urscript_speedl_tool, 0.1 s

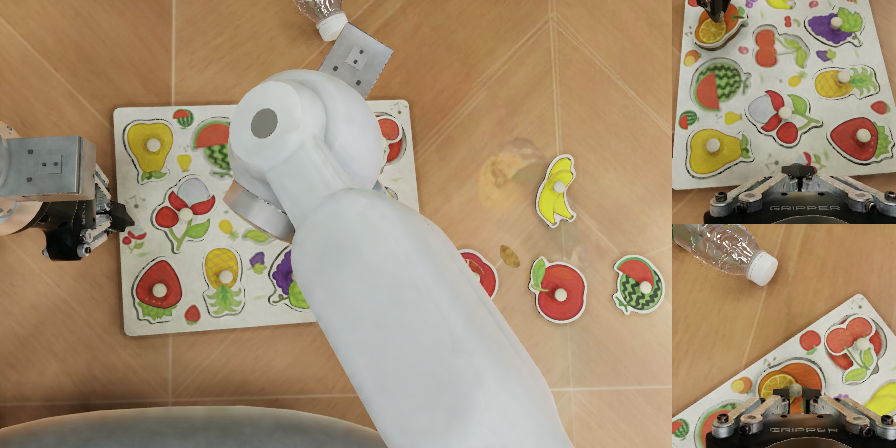R 119 816 210, 15 96 25, 87 0 -50, 12. L -43 828 127, 43 90 1, 1 0 -100, 0. Camera 846, 18 97 15, 98 -18 0

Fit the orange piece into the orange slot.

speedl(in_tool([-0.037, -0.010, 0.021, 0.03, -0.08, 0.09]), a=5) # right
rq_move(236) # right
speedl(in_tool([0.000, 0.000, 0.000, 0.00, 0.00, 0.00]), a=5) # left
rq_move(255) # left
